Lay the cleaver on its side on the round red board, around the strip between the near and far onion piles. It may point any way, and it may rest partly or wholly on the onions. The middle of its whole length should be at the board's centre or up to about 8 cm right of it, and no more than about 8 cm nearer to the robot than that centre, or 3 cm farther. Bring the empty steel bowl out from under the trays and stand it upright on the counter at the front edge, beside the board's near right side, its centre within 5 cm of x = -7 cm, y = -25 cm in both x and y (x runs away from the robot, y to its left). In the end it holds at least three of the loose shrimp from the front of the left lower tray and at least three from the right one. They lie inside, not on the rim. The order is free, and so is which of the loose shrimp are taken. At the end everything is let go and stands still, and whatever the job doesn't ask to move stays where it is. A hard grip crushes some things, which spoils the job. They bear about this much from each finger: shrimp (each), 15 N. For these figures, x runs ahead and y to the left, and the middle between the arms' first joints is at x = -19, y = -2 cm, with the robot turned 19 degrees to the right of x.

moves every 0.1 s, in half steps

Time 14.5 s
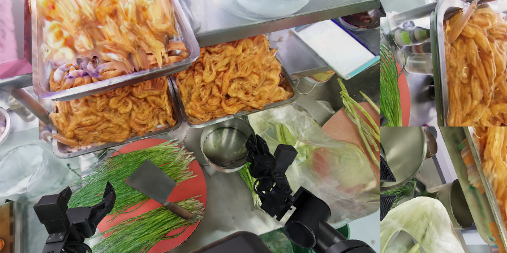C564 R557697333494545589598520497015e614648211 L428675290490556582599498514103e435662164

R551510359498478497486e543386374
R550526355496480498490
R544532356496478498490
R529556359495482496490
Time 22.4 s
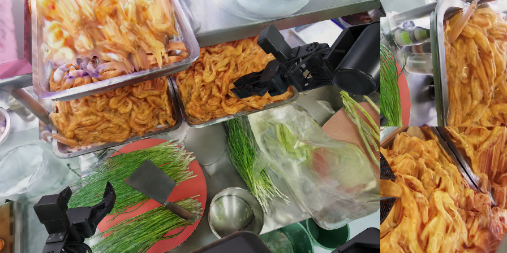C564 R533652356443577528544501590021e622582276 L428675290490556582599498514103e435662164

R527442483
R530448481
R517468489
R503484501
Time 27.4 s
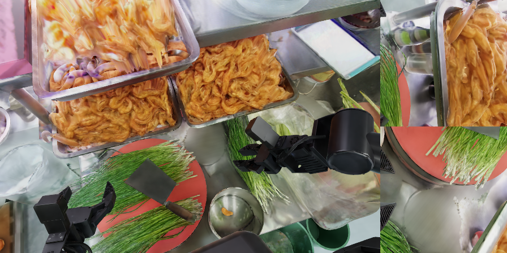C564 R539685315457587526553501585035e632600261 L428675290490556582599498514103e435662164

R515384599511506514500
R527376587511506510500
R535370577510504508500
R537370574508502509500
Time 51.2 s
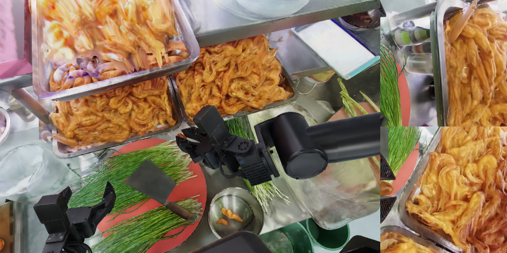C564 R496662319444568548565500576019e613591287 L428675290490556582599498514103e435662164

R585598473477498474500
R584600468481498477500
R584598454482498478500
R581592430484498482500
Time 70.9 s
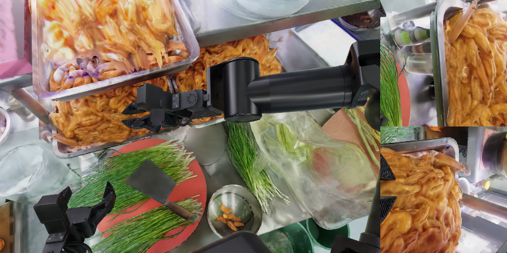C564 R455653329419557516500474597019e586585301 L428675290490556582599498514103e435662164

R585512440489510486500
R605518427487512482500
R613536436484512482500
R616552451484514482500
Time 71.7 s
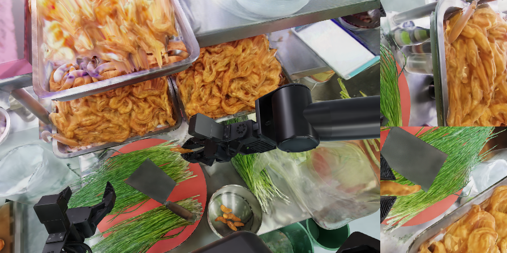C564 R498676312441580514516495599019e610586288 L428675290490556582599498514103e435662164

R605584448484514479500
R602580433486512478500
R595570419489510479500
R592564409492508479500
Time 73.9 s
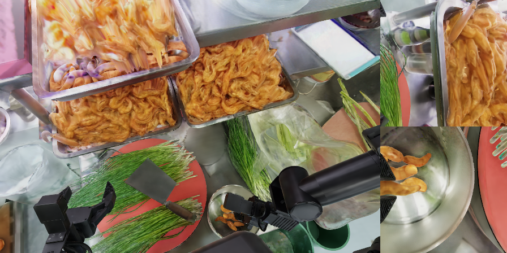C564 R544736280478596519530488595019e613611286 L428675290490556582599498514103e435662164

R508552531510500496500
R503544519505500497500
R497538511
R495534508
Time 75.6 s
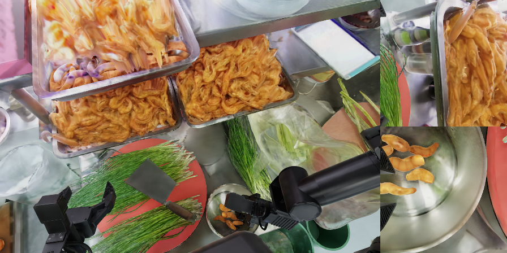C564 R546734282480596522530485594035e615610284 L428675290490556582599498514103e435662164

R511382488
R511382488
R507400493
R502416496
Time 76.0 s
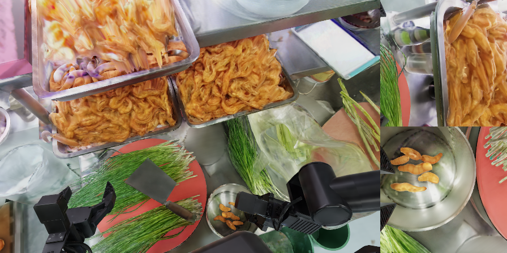C564 R550713278481596521530485594035e628602270 L428675290490556582599498514103e435662164

R498452501
R494482509
R499498503
hold
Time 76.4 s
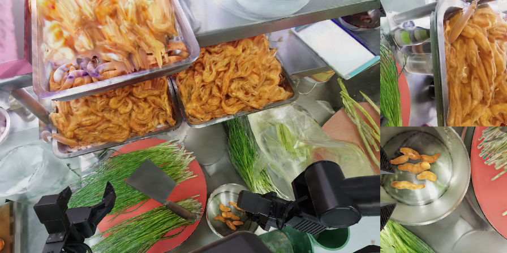C564 R549709279480595523530484594035e630602265 L428675290490556582599498514103e435662164

hold
hold
hold
hold
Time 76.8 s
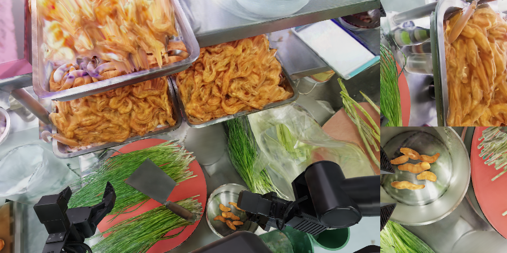C564 R549709279480595523530484594035e630602265 L428675290490556582599498514103e435662164

hold
hold
hold
hold
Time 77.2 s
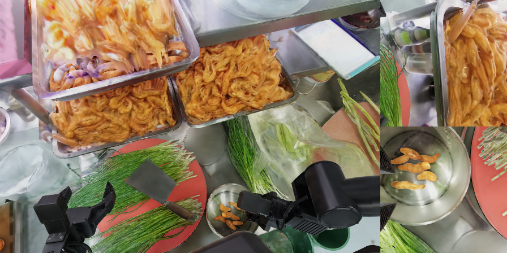C564 R550709279480595523530484594035e630602265 L428675290490556582599498514103e435662164

hold
hold
hold
hold
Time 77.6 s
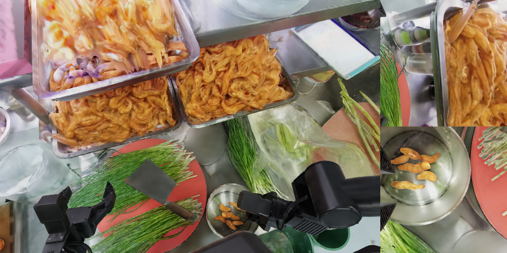C564 R550709279480595523530484594035e630602265 L428675290490556582599498514103e435662164

done
